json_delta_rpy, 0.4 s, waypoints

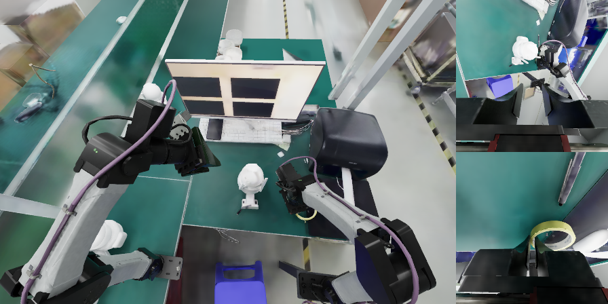R 247 -212 14, 4 -15 -99, 33 -93 16, 9. L 290 103 334, 40 -52 -75, 17 -77 62, 44. Camera 105 10 782, 45 9 -89, 10 -99 -5

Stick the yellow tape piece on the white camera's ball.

{"right": {"position": {"x": -1.0, "y": 20.0, "z": 69.3}, "rotation": {"roll": 10.1, "pitch": -2.4, "yaw": -8.3}, "grip": 0.00}, "left": {"position": {"x": 14.5, "y": -61.4, "z": -6.9}, "rotation": {"roll": -9.7, "pitch": 3.2, "yaw": 2.7}}}
